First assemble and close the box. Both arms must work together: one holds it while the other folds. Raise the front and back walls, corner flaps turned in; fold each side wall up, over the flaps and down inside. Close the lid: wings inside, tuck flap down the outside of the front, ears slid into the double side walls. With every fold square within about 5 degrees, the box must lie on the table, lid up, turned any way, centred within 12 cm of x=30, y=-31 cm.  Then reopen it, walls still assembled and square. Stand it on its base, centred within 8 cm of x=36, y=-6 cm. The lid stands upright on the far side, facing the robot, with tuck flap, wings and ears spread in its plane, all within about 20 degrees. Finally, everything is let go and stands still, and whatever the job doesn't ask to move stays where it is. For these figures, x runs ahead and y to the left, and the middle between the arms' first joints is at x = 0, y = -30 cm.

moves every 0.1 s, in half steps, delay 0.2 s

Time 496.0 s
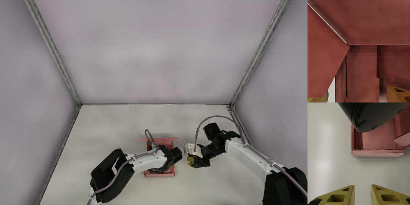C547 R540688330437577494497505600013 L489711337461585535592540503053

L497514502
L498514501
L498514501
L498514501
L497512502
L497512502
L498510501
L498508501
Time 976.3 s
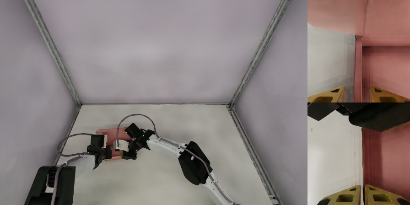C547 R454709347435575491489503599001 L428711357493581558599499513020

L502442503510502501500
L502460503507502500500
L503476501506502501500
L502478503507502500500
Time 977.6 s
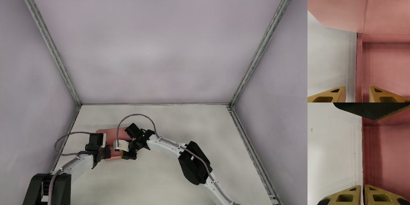C547 R454709347435575491489503599001 L428706355493582557599499513020

L502484506507502500500
L500492504
L502496503
L502496503
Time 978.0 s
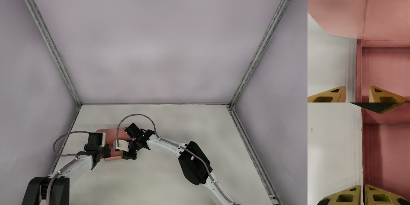C547 R454709347435575491489503599001 L428704356493580559599499513020

L500496504
L500496504
L502496503
L502496503
L500496504
L502496503
L502496503
L500496504
L502496503503502501495
L502496503503502501495
L502496503503500501494
L500496504503500501494
L500496504503500501495
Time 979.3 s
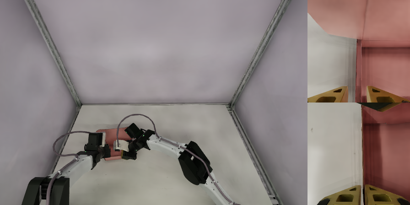C547 R454709347435575491489503599001 L428704356493580559599499513015

L500496504503502501495
L500496504503502501495
L500496504503500501495
L500496504
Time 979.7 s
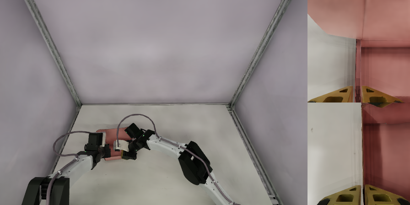C547 R454709347435575491489503599001 L429704356493580559599499513004

L500496504
L500496504
L500496504
L500500504
L500504504
L499508503
L499512503
L498514501
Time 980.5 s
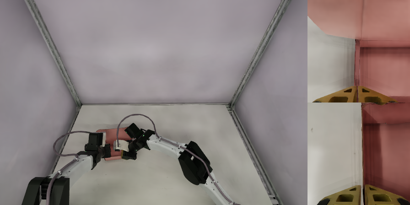C547 R454709347435575491489503599001 L429704356494580559599499512000

L499516498
L498518497
L498520494
L498520494
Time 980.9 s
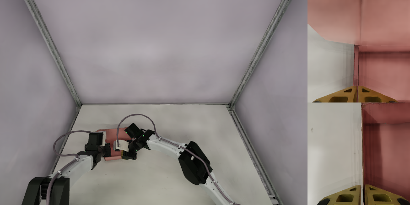C547 R454709347435575491489503599001 L429703357494579561599498512000

L498520494
L497520492
L497520492
L497520492
L497520492
L497520492
L498518494
L499514498
L497510499
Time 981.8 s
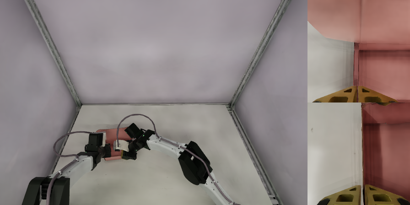C547 R454709347435575491489503599001 L429704357494579561599499512000

L497508499
L499508498
L499508498
L499508498
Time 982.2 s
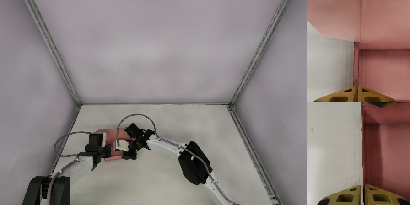C547 R454709347435575491489503599001 L429705357494579561599499512000

L498508497
L498508497
L498508497
L499508498
L499508498
L499508498
L499506498
L499506498
L499504498
L499504498
L499504498
L499506498
L499510498
L499512498
L499512498
L498510501
L498510501
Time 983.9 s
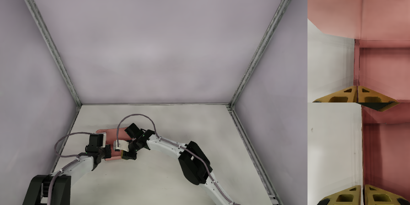C547 R454709347435575491489503599001 L429706356494580560599499512000

L500510500
L499510498
L500510496
L498510494
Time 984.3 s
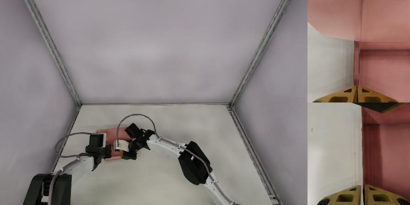C547 R454709347435575491489503599001 L429706357493579561599499512000

L498510494
L498510494
L498510494
L498510494
L498510494
L500510493
L500510493
L500510493
L500510493
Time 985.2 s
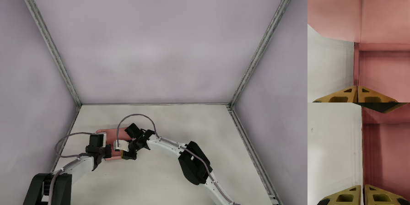C547 R454709347435575491489503599001 L429706358493578562599499512000

L500510493
L500510493
L500510493
L500508493
L499508491
L499508491
L499508491
L499508491
L499508491
L499508491
L499508491
L500508493
L499508491
L499510491
L501510490
L501512490
L501512490
L501510490
L501510490
L501510490
L501510490
L501510490
L501510490
L501510490
L501492494
L503472501
L504458495
L503442491
L503444493
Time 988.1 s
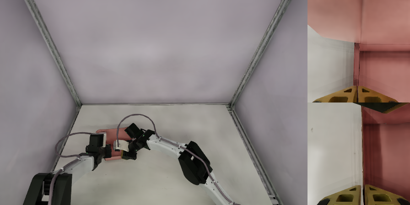C547 R454709347435575491489503599001 L429706357493579561599499512000

L503444505506500498500
L504444521513500499500
L505442530516500499500
L504444533518500498500
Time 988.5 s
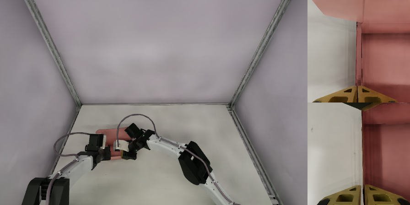C547 R454709347435575491489503599001 L429706352493584554599500512000

L504442533519500500500
L504442533521500499500
L504442533521500499500
L504444533521500499500
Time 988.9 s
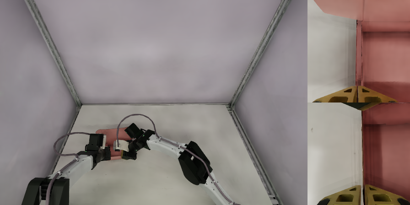C547 R454709347435575491489503599001 L429706352493585553599500512000

L504442533521500499500
L503442534521500499500
L504442533521500499500
L504442533521500499500
L504442533521500499500
L504444533521500499500
L504444533521500499500
L503448531518500498500
L502454529516500499500
L502456529516500499500
L503458527515500497500
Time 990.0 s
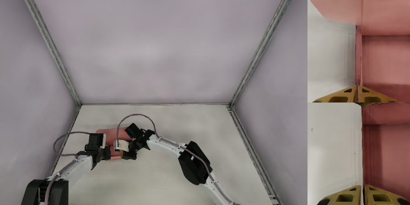C547 R454709347435575491489503599001 L429705353493584555599500512000

L503458527513500499500
L503458527513500499500
L503458527515500497500
L502460525513500499500
L502462525513500499500
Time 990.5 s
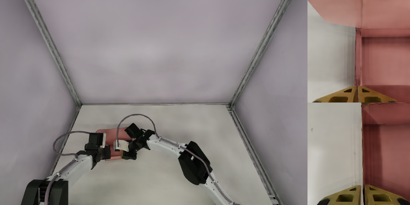C547 R454709347435575491489503599001 L429704353493583555599500512000

L502462525513500499500
R498500501500500500525 L504448517513500499500
R500502500500500500525 L504436509515500497500
R498500501500500500515 L504422502516500499500
L504418500516500499500
L505424490513500499500
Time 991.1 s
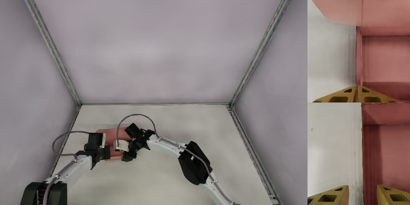C547 R454709347435575491489503599025 L429702352493583555599500512000

L504432481509500499500
R506482501 L506438472509498499500
R511464502 L507438470509498499500
R515458502499500503500 L505450482509498499500
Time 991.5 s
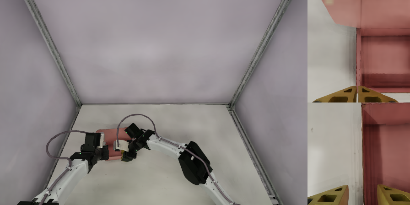C547 R454709347435576491489503599025 L430695348494582557599500511000

R518450505500500507500 L500462493506498498500
R515444505502500511500 L498474504506498498500
R513450501502498511500 L499474510507498500500
R513456506500498512500 L500470514509498499500
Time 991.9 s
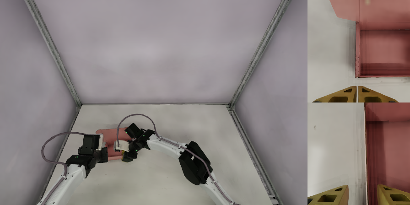C547 R455709346436576490489504599025 L430691344494582557599500511000

R514462507500498512500 L498470515511498498500
R518462510501500513500 L499468517512498500500
R515458509503500515500 L500468519512498500500
R506456510503498515500 L500468519512498500500
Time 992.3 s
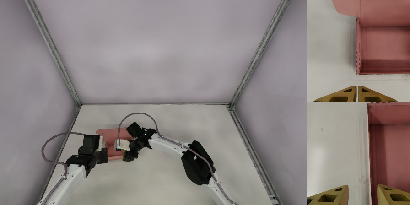C547 R457706346435575489489505599025 L430691343494583556599500511000

R500456512504498514500 L500468519512498500500
R499462510503498512500 L500468519512498500500
R499464510505498511500 L500468519512498500500
R499464510505498511500 L501470516511498498500
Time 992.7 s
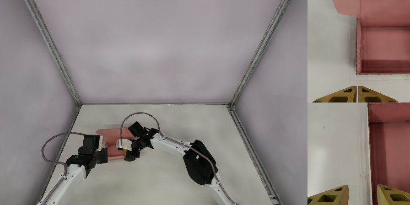C547 R458705346434574489489506599025 L430691343493583556599500512000

R500464512505498511500 L500476512509500499500
R500464512505498511500 L500486507506500498500
R500464512505498511500 L500488504
R500464512505498511500 L500490504
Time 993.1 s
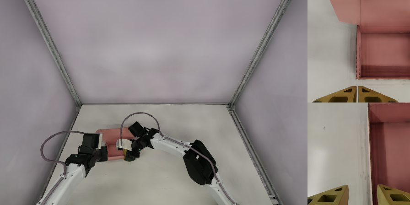C547 R458705346434574488489506599025 L430689345493581558599500512000

R500464512505500511500 L500490504
R501468509504500509500 L500490504
R500478504503500508500 L500490504
R502492499 L500490504
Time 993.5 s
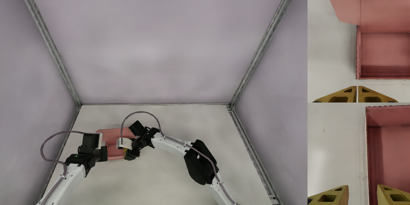C547 R458703347432573489489504599025 L430689345493581558599500512000

L500490504
L500492504
L500496504
L500496504
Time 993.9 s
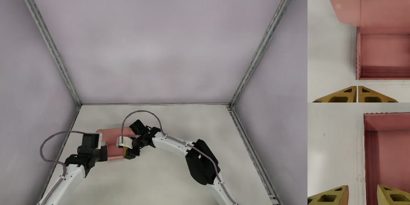C547 R458701347431571490489503599025 L430688345493580559599499512000

R502496499 L500496504
R501496502 L500496504
R499496503 L500496504
L500496504
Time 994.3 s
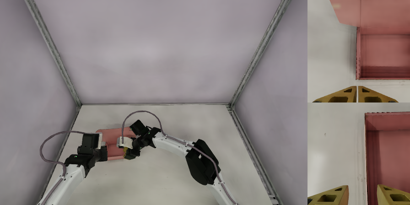C547 R458701347430571490489503599025 L430688345493580559599499512000

L500496504
L500496504
L500496504
L502496503
L502498503
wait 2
R504498502499500503507 L505500504505514497507
R508498505498500508507 L507502503508526495507
R510498505499500513509 L511506502511538495509
R512498507498500515506 L515516497510546494506
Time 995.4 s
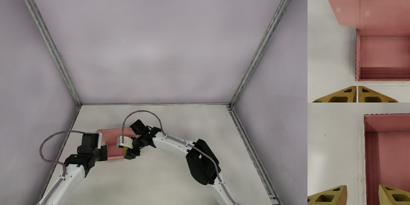C547 R458701347430570490488503599030 L430687345495579561599498511002

R507494507499500517509 L523528495507552496508
R503490505500500519506 L526530495508556495506
R503488505500500519509 L528530496510558494508
R503486505499500520506 L530532495510558494506
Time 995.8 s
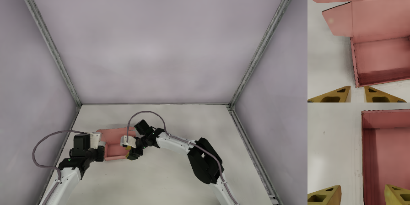C547 R461702348426566489489504599041 L430686347507575566600495495012

R502486506499502520509 L530536495509558492508
R504488507497502518507 L532540494507560493505
R503490505496502519510 L531542492508560490507
R503488505496502519506 L532540491508560490505
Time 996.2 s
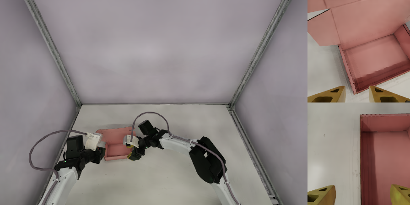C547 R462701349421560489488503599052 L431687348524570567596494473021

R500490504497502514500 L531536489510558489508
R497488502499502510500 L531530492512558490506
R494488499499500506500 L529522493514558489508
R498494497 L527516497516558488505
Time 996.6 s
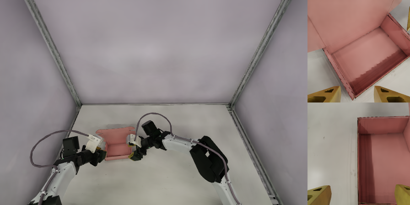C547 R464701350416554489489503599059 L432693348541568561587492451031

R500498496 L526516493516558488507
R498498497 L528520484512558485505
L530524476508556483508
L532524472504556481505
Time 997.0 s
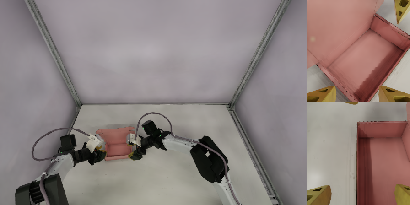C547 R463700351416552489488502599059 L432694351555562556573497431039

L532522468503554479508
L532520465502554477505
L532518461499548477508
L532514458499544477505
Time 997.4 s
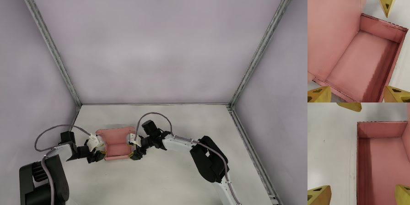C547 R463700350416552489488502599059 L432697353568559544553502415049

L531510456495530477508
L530508457490518478505
L526506459486510478500
L524504463483504478500
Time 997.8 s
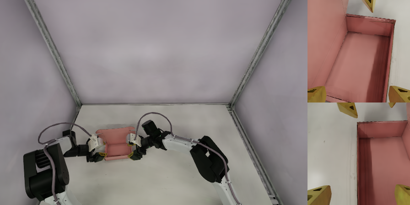C547 R463700350416552489489503599059 L433699353576556534536508407058

L522504467482502479500
L522504467482502479500
L520504468482500479500
L521504470482500479500
